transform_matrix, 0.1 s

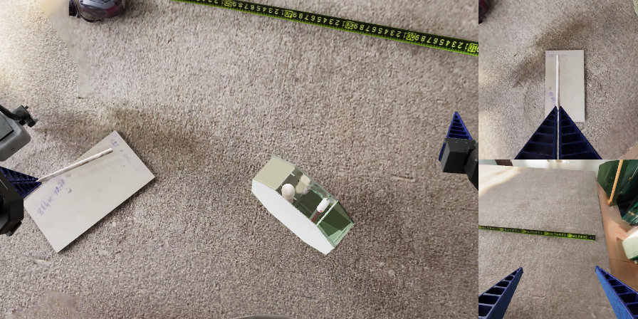R 440 -215 207, 81 13 -58, 17 -99 1, 103. L 253 326 114, 41 -29 -87, -57 -82 1, 4. Camera 143 27 860, 26 7 -96, 24 -97 0
right matrix: 0.567 0.166 0.807 0.440 0.101 -0.986 0.132 -0.215 0.818 0.006 -0.576 0.207; gripper: 0.103
left matrix: 0.712 -0.572 0.407 0.253 -0.493 -0.820 -0.290 0.326 0.500 0.006 -0.866 0.114; gripper: 0.004

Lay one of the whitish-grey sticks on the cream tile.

left matrix: 0.681 -0.583 0.443 0.254 -0.486 -0.812 -0.323 0.340 0.548 0.005 -0.837 0.097; gripper: 0.000
